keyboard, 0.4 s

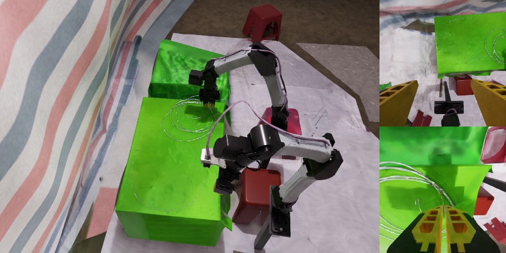R 99 1166 1021, 2 100 -1, 100 -2 -10, 3. L 94 890 478, -44 89 9, 15 -3 99, 94. Camera 1192, 0 80 61, 100 0 0

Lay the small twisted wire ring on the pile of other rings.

R> a4 f10 s14 q1 x3
